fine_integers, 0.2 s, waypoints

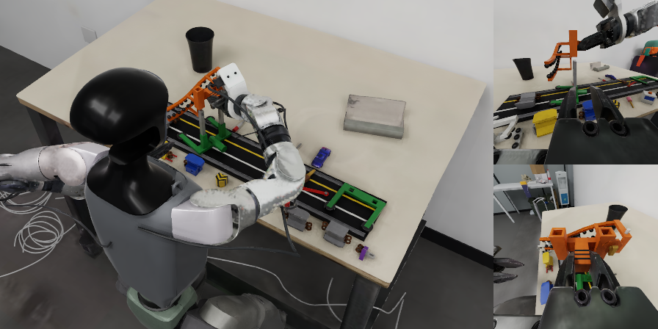R 354 117 168, 23 91 -35, 97 -24 0, 18. L 221 156 112, 96 -28 1, -28 -96 1, 21. Camera -354 -464 923, 56 39 -73, 57 -82 0
35438,11660,16752,-16760,-13063,-11610,1799,22131,15598,11205,20506,-2803,20773,2070

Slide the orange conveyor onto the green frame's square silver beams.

35551,11510,16293,-16522,-13126,-11619,0,22153,15598,11213,20497,-2785,20778,2089
